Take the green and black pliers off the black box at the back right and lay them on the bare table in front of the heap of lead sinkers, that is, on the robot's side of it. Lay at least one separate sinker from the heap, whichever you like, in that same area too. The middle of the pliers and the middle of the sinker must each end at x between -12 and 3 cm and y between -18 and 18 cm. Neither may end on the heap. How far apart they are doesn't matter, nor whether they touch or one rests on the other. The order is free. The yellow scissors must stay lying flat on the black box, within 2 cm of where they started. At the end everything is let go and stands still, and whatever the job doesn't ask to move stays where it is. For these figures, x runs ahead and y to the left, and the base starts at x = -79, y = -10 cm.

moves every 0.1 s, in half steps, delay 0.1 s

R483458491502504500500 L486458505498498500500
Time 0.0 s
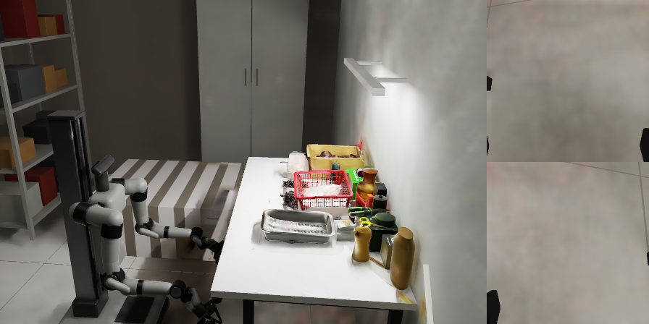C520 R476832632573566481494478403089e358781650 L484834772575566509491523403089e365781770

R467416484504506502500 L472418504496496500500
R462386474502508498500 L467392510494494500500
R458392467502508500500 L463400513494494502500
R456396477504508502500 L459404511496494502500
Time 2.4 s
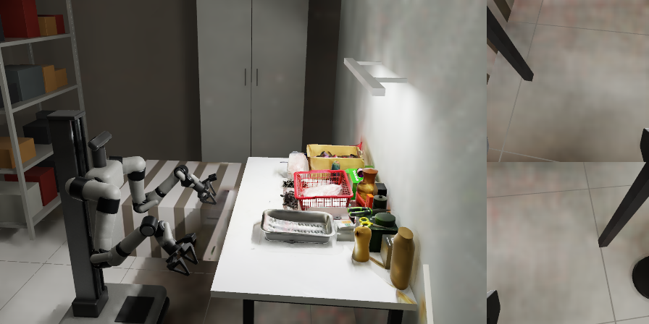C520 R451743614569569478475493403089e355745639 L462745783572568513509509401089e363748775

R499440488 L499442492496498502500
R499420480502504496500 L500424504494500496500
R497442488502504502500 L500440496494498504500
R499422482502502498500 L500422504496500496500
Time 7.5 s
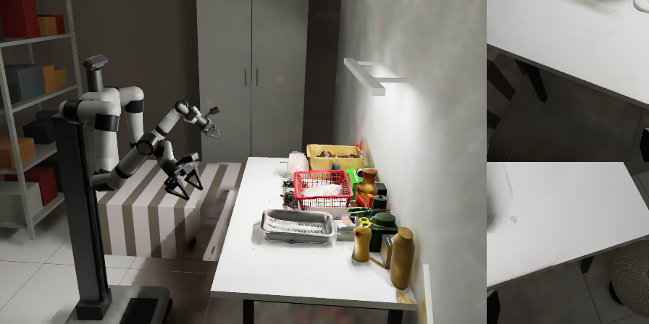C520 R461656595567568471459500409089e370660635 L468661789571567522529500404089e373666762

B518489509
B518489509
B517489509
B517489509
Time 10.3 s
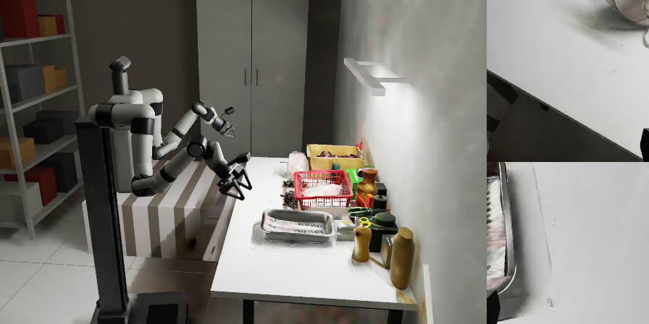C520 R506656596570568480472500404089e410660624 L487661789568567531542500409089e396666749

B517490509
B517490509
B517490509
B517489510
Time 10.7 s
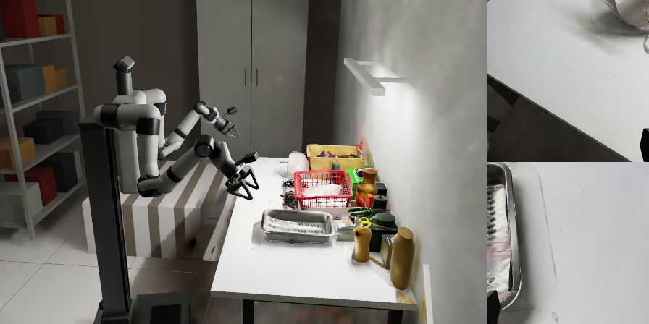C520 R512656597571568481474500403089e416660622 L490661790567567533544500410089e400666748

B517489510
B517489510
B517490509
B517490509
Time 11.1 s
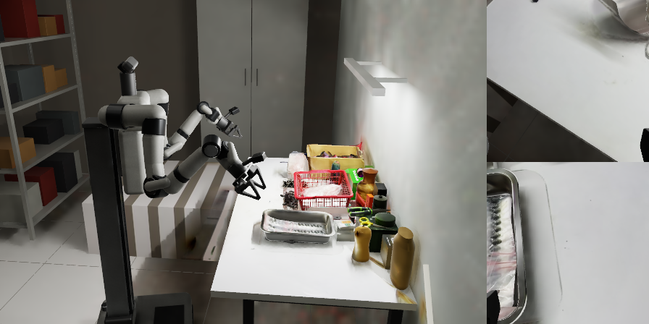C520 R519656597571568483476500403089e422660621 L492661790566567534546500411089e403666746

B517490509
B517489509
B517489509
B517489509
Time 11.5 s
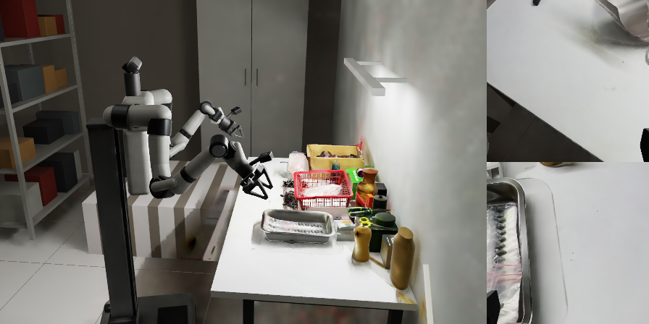C520 R525656598572568484478500403089e428660620 L495661790566567535547500412089e407666745

B517489509
B517490510
B517490510
B517490510
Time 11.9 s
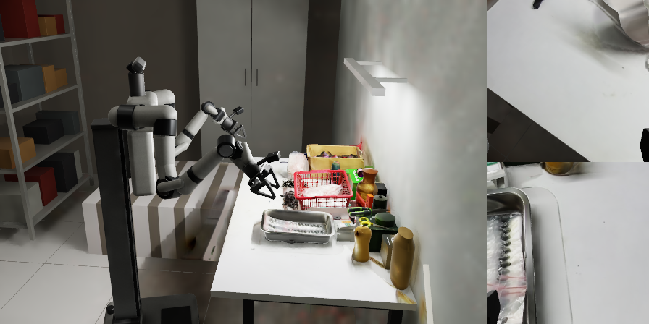C520 R532656599572568485480500402089e434660619 L498661791565567537549500413089e410666744

B517489509
B517489509
B517489509
B517489509
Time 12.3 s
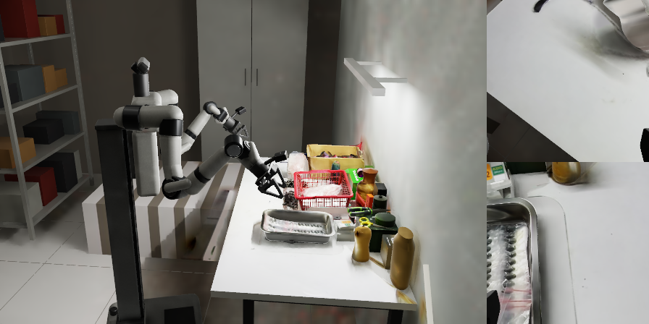C520 R538656600572568487481500402089e440660619 L501661791564567538551500414089e414666742

B517490510
B517490510
B517490509
B517489509
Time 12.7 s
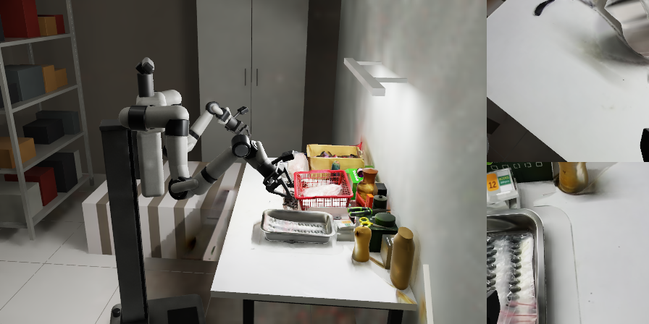C520 R544656602572568488483500401089e446660618 L503661792563567539552500415089e418666741

B517489509
B517489509
B517489509
B517490509
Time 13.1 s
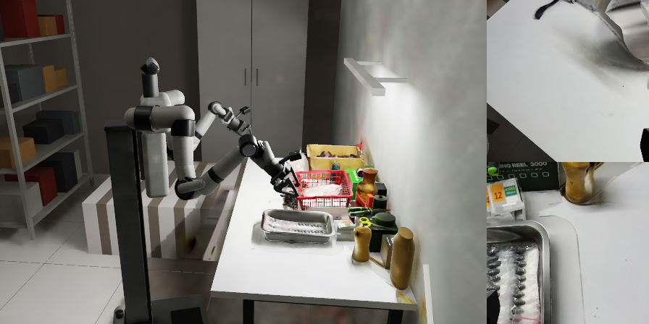C520 R551656603573568489485500401089e452660618 L506661792563567540554500416089e421666740

B517490510
B517490510
B517489510
B517489509
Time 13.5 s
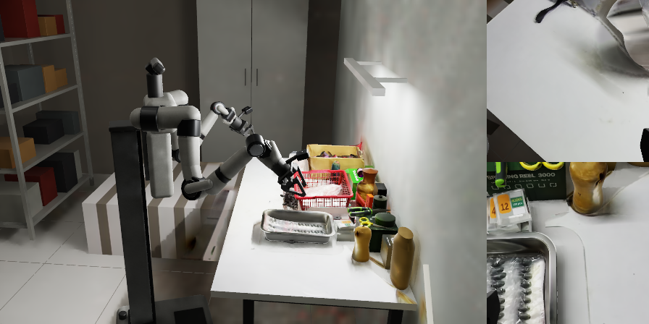C520 R557656605573568491487500401089e458660617 L508661793562567542556500417089e425666739

B517489509
B517489509
B517489509
B517489509
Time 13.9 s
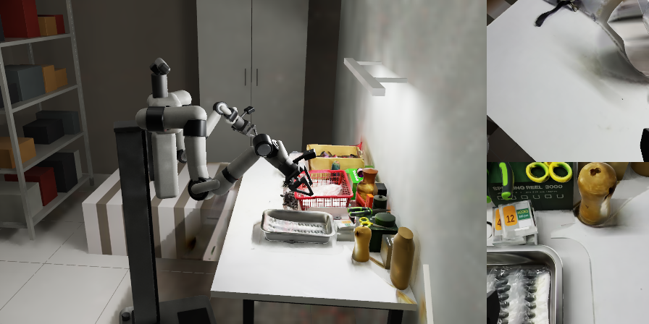C520 R563656606573568492489500401089e464660617 L511661793561567543557500418089e429666738

B517490509
B517490509
B517490510
B517489510
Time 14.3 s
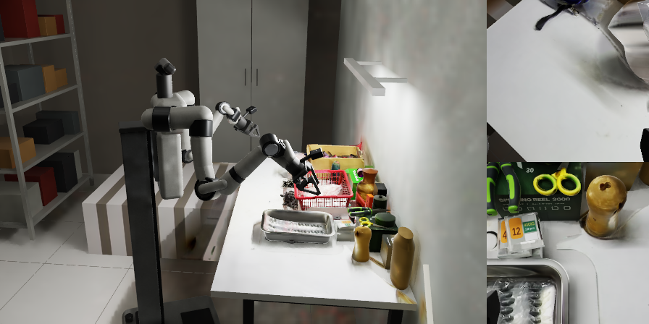C520 R569656608573568494491500400089e470660617 L514661794560567544559500419089e432666737

B517489510
B517489509
B517489509
B516489509
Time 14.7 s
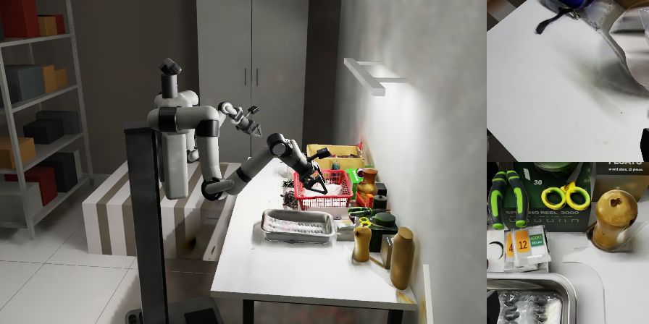C520 R576656610573568495493500400089e476660617 L516661795559567545560500420089e436666736

B516489509
B516490509
B517490509
B517490510
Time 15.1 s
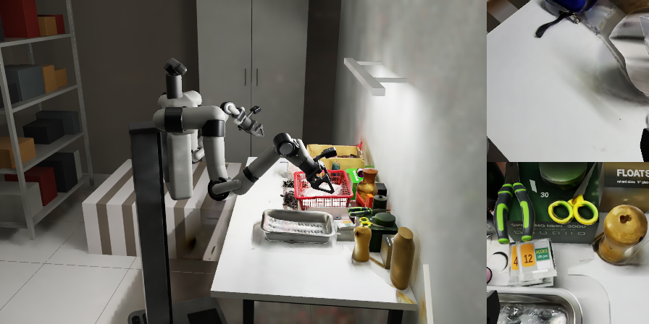C520 R582656612573568496495500400089e482660617 L519661796559567546562500421089e440666736

B517489510
B517489509
B517489509
B517489509
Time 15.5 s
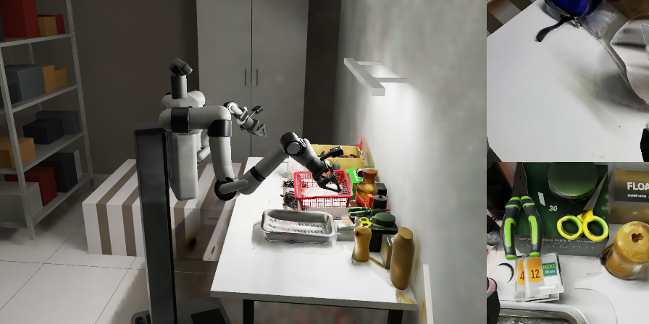C520 R588656614573568498497500400089e488660617 L522661796558567547563500423089e443666735

B512492507
B508494504
B504497502
hold
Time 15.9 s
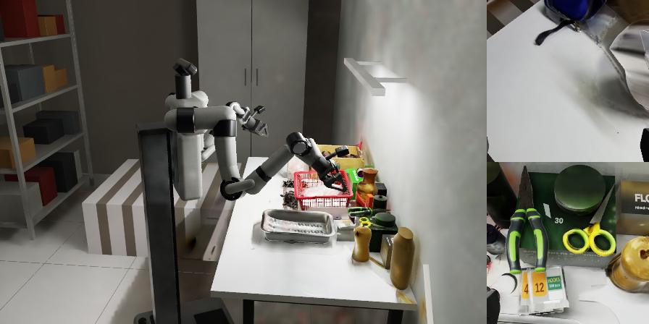C520 R592656615573568499498500400089e492660617 L523661797557567548564500423089e446666735

hold
hold
hold
R519518512499498502476
R540536524499496504476
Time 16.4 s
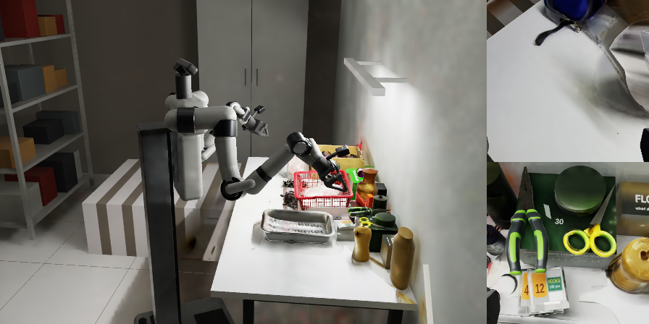C520 R593657616573568499498501400078e493659617 L523661797557567548564500423089e446666735

R545546528499494504487
R546534520497494501500
R549536523499494502500e522488515
R546538526499494504500e525490524
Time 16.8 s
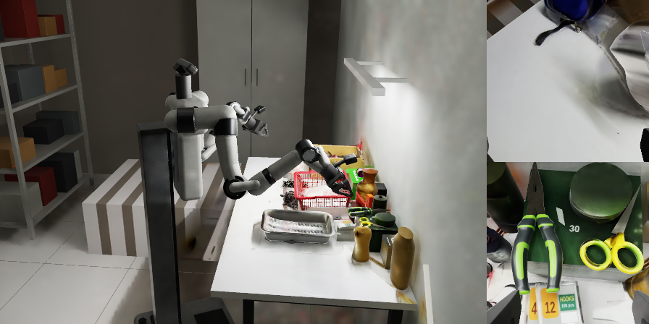C520 R602668620571570500501498400064e495657617 L523661797557567548564500423089e446666735

R546534532504494501500
R543532533504492501500
R536528522
R530522518499496502500e518490520
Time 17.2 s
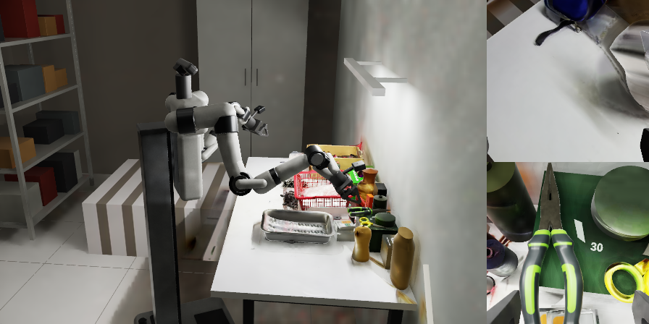C520 R610676626570572503504500400064e499655620 L523661797557567548564500423089e446666735

R517508511e511494521
R515506516
R515508516502496501500
R516512515
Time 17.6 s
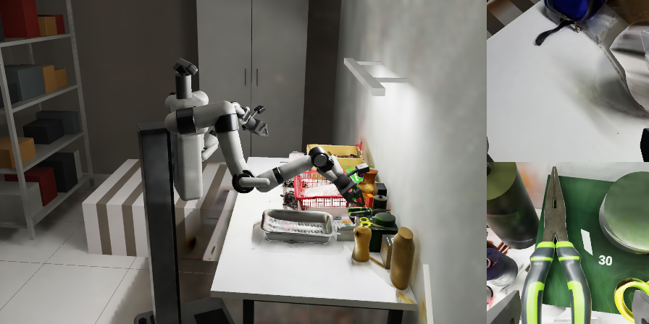C520 R613678627569572503505499400064e502654623 L523661797557567548564500423089e446666735

R513508511
R512506509
R511506511502496501500
R512508513
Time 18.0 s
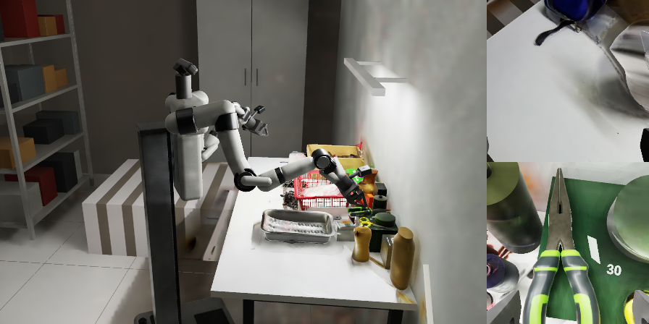C520 R615680628569572503506499400064e503653624 L523661797557567548564500423089e446666735

R511504511e506496517
R506500507e503500516
R502498511
hold
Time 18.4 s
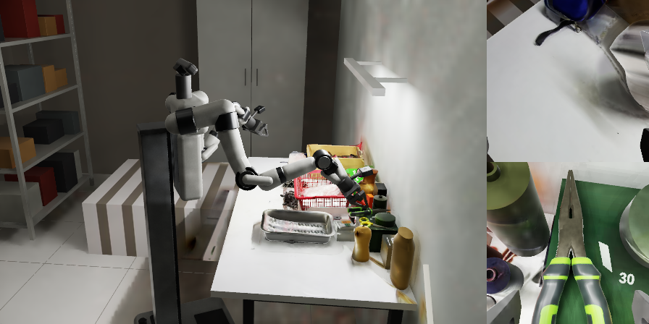C520 R617681630569572504507499400064e504653625 L523661797557567548564500423089e446666735

hold
hold
R513512505
R527528508504498501500
R527538508
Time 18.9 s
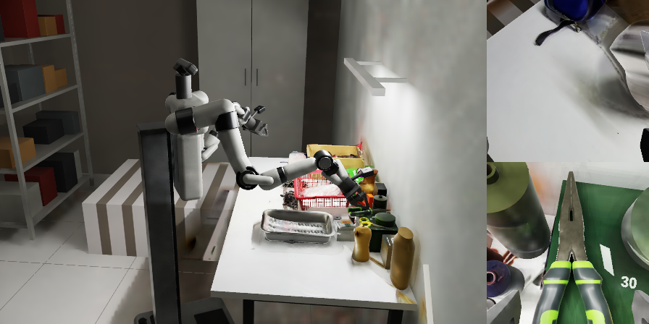C520 R619684629569573505506501400064e505652626 L523661797557567548564500423089e446666735

R520534510
R512522509
R506512507
R504502506499498497460
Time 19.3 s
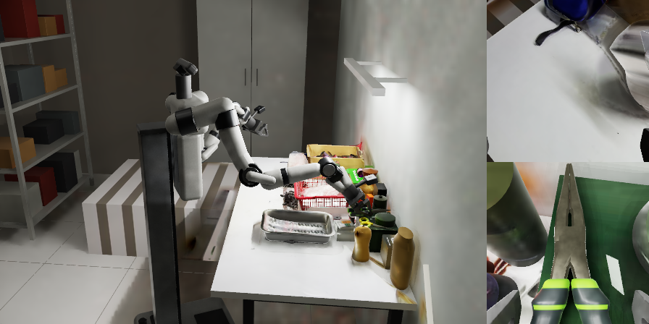C520 R622690630568573505506501400064e507650627 L523661797557567548564500423089e446666735

R502498505499498497460
R500500504498498499460
R501498503500498500460
R501496503500498500460
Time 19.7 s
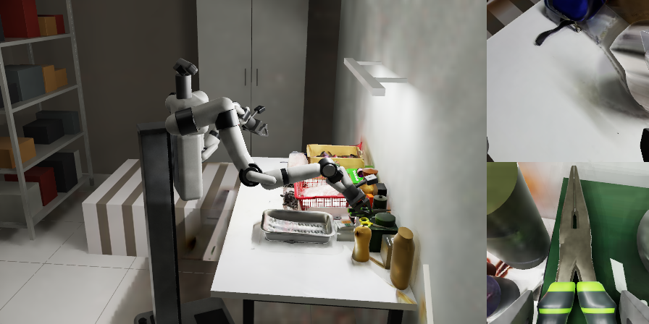C520 R622690630569572506507501400049e507650627 L523661797557567548564500423089e446666735

R499498502500498500460
R497486503
R497470503
R473432498
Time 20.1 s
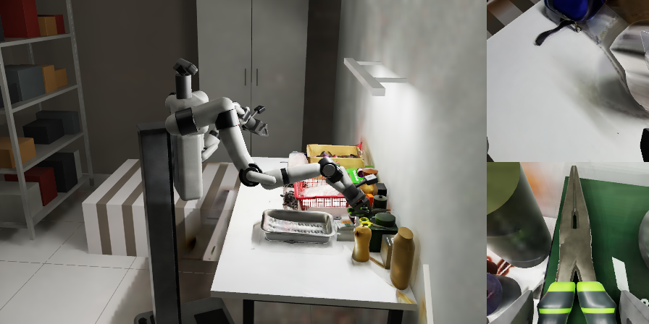C520 R621689631568573506508501400049e507650626 L523661797557567548564500423089e446666735

R452398492
R471420487498502495490
R492468482495504496490
R498500489
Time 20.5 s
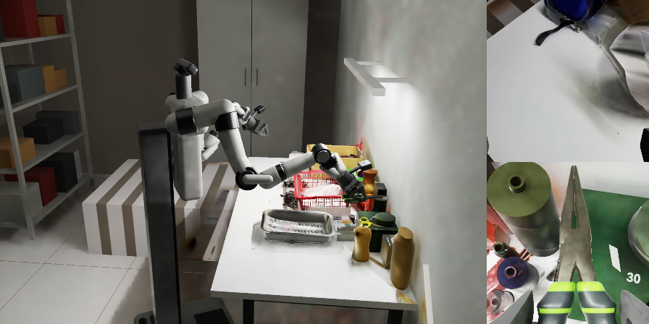C520 R616676632569572508509502400049e504653625 L523661797557567548564500423089e446666735

R500500489
R502494490
R505486491
R504490495
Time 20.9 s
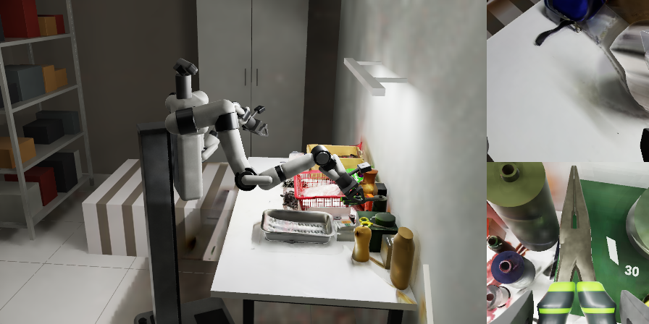C520 R615677631568573507509501400049e504653625 L523661797557567548564500423089e446666735

R501494496
R501496498
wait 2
R471492504
R441486508501498496490
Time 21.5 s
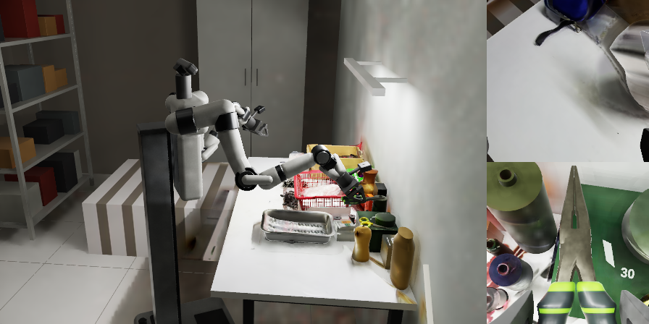C520 R614676631569572506509500400049e502655624 L523661797557567548564500423089e446666735

R427484511501496496490
R425500517500496500490
R428500531501494498490
R432496538503494497490
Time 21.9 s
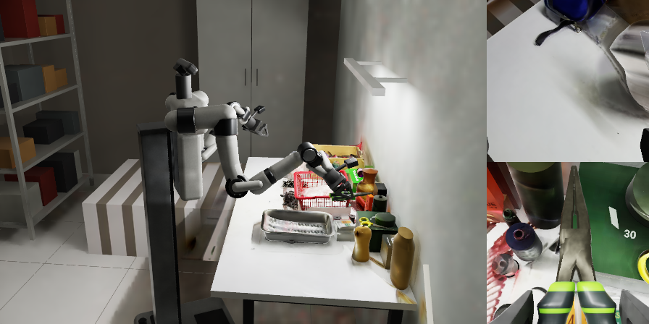C520 R600673634571570508512499401049e493661623 L523661797557567548564500423089e446666735

R441498548502488501490
R446504559501484503490
R451502563501480503490
R457502563502482501490
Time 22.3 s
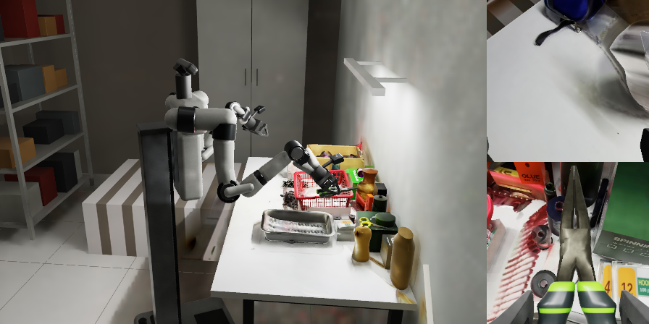C520 R590673644570570515521500402049e486665624 L523661797557567548564500423089e446666735

R464504566500482500490
R467504571499482502490
R469502565499484502490
R469500565500486500490
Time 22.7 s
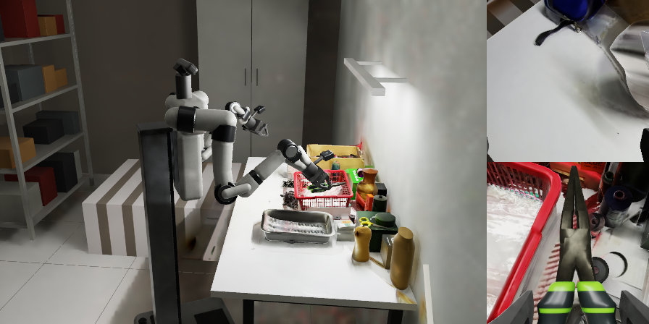C520 R584673657567570524533500406049e484667624 L523661797557567548564500423089e446666735

R469502565500484500490
R469504565500484500490
R469504565500486500490
R469502565500486500490
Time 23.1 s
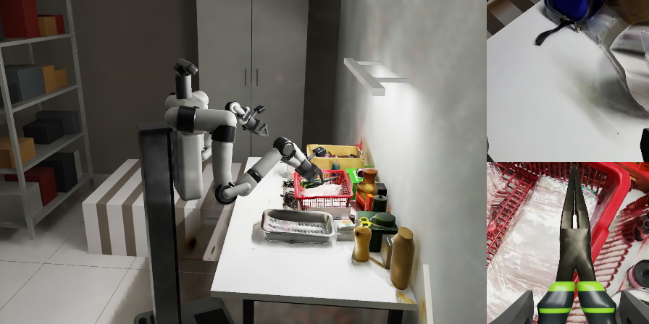C520 R577675671563571531544500410049e483667626 L523661797557567548564500423089e446666735

R468500563500484500490
R468498563501484498490
R468496563501484498490e492502516
R465500559500486500490e492504516
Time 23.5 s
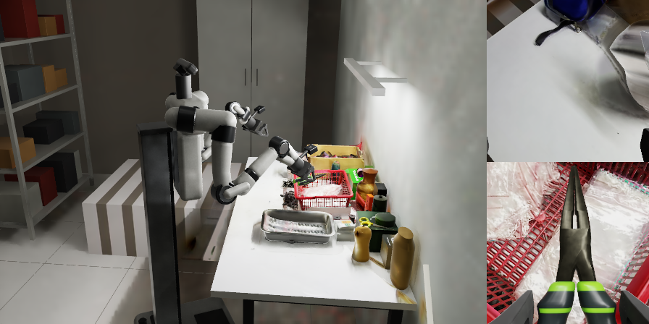C520 R571676683560571537553498416049e482668627 L523661797557567548564500423089e446666735

R458504565504482501490
R455504567504482501490
R456506558502484501490
R455508556499484502490
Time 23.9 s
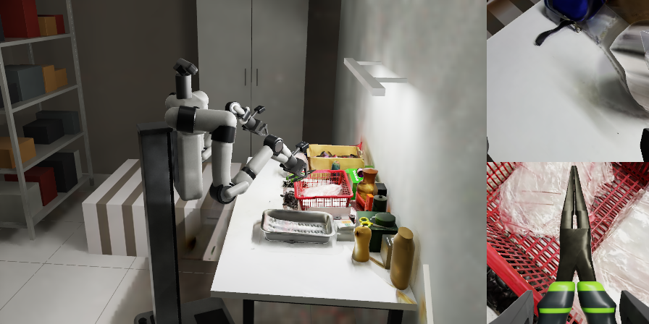C520 R562677696554571545564501423049e481668628 L523661797557567548564500423089e446666735

R455510556499484502490
R459510553498484499490
R457510552498484499490
R456512549498484499490e492500510
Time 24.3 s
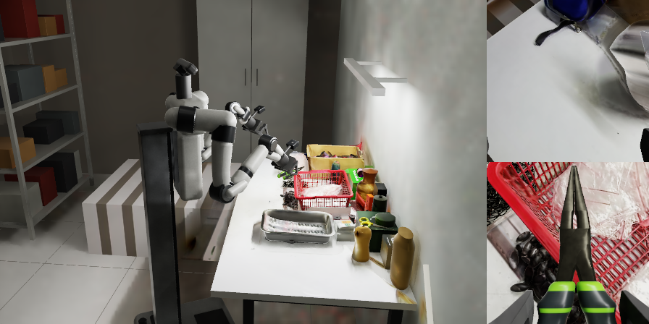C520 R553679708547571552573501432049e481668629 L523661797557567548564500423089e446666735

R455510551498484499490e491502514
R449512555501482503490
R445510560503482503490
R451512556502482501490
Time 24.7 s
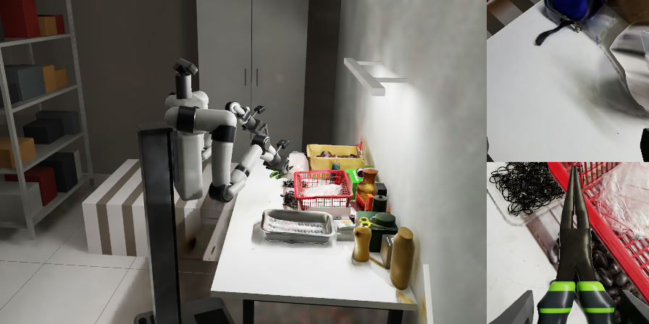C520 R543682717542572555580499440049e480668630 L523661797557567548564500423089e446666735

R453514557502482501490
R454514553502482501490
R457524550502486501490
R457530550502488501490
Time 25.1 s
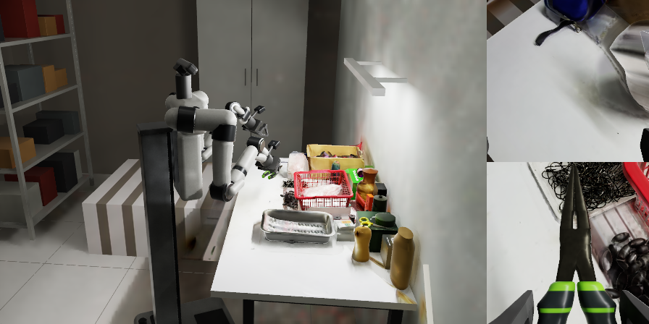C520 R534686727535572560587499450049e480667632 L523661797557567548564500423089e446666735

R458536548499488502490
R461538547501490503490e477506526
R465540547502492501490e473508526
R461542547504492501490
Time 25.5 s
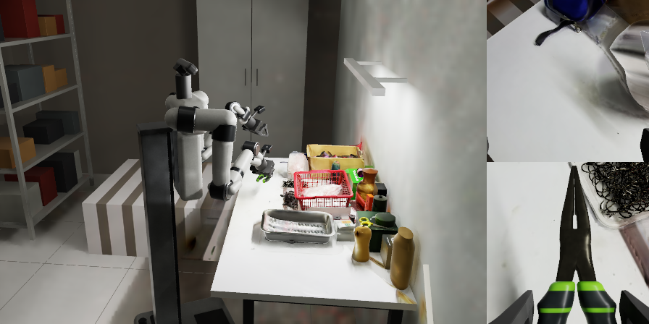C520 R528695735533572561589497455049e479668634 L523661797557567548564500423089e446666735

R456548543503490503490
R470540534503492503490
R477528528501494503490
R484520524e483504517
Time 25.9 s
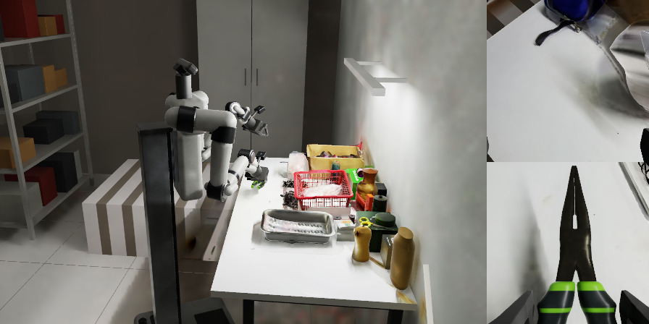C520 R521705741528573562592499460049e476669636 L523661797557567548564500423089e446666735

R488518519e480504514
R489520513
R490518509
R495512509
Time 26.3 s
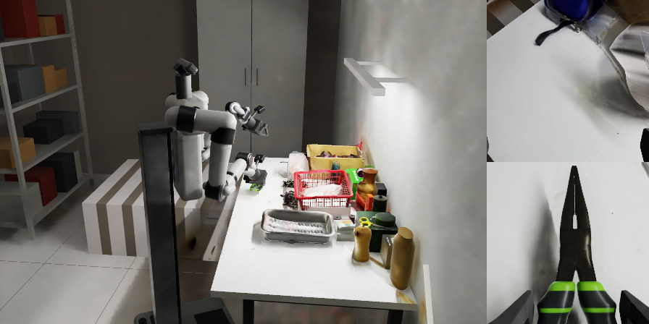C520 R520710742528573563592499461049e474669637 L523661797557567548564500423089e446666735

R496508509
R496508509
R498508510
R496508509
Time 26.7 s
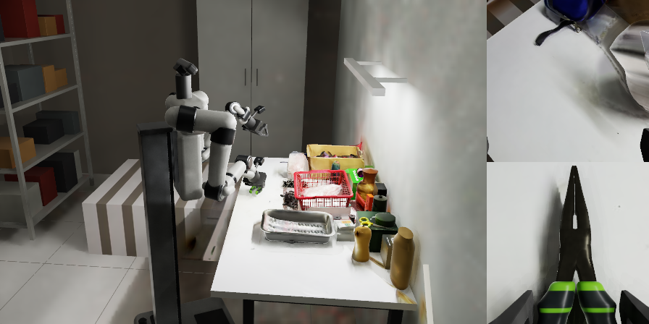C520 R519712743528572563592499461049e474669637 L523661797557567548564500423089e446666735

R499502508504498501517
R499496508504498501517
R498496506501500503516
hold
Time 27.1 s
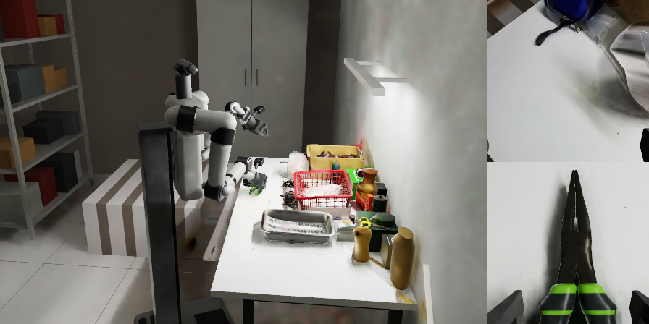C520 R519713743528572564592499461064e473669638 L523661797557567548564500423089e446666735

hold
hold
hold
hold
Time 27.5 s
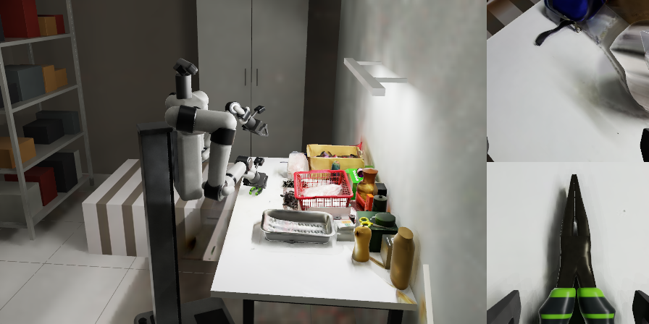C520 R519712744527572564592500461064e473669638 L523661797557567548564500423089e446666735

hold
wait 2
R499476497
R499454497
R515442478503502499500
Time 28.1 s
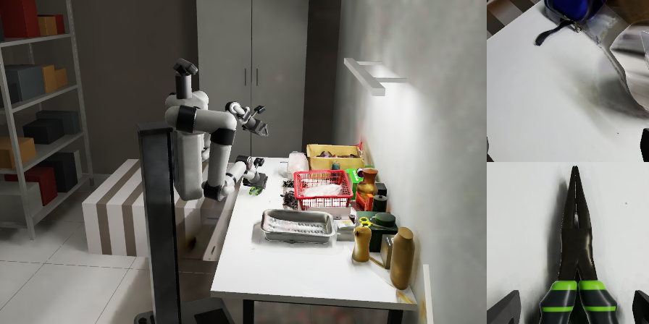C520 R519710743527573563592501460064e473669637 L523661797557567548564500423089e446666735

R528454455501504498500
R530470443499506497500
R533490436496514500463
R527496435497520503463
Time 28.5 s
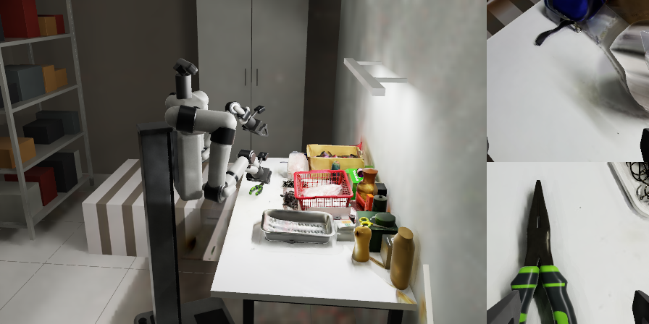C520 R526702734531572562590500456052e473670633 L523661797557567548564500423089e446666735

R527504433497524503476
R526506431497524501500
R529504430497526501500
R527502433497524501500e456508496
